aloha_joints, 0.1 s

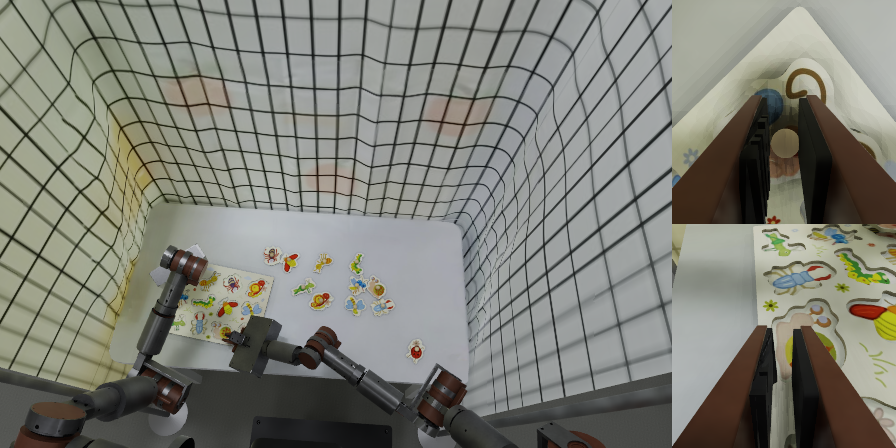R joints 131 -110 -134 -50 40 36 -27, 310 263 40, 23 82 -52, 96 -27 -1, 8. L joints -105 -92 100 -104 13 110 -58, 502 431 32, 22 19 -96, 65 -76 0, 12. Camera 49 -38 1311, 45 2 -89, 6 -100 1
[-1.835, -1.598, 1.746, -1.815, 0.233, 1.921, -1.007, 0.16, 2.279, -1.921, -2.344, -0.880, 0.702, 0.625, -0.479, 0.10]

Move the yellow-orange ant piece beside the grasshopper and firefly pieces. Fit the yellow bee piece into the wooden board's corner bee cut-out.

[-1.835, -1.598, 1.746, -1.815, 0.233, 1.920, -1.007, 0.00, 2.303, -1.912, -2.400, -0.859, 0.736, 0.596, -0.453, 0.05]
